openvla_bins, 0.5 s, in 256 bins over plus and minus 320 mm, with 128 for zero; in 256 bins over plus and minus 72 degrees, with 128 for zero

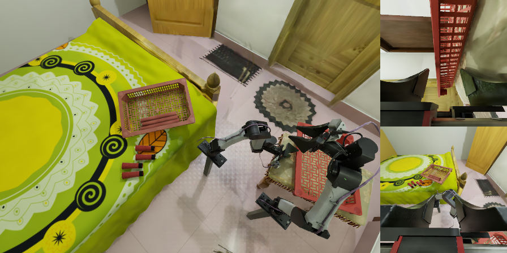R 429 24 751, -72 -60 35, 69 -63 36, 55. L 666 176 1210, 88 43 -19, -6 50 86, 87. Camera 1220, 0 -49 -87

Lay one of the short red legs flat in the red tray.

128 128 128 128 128 128 164 102 99 126 125 121 122 255
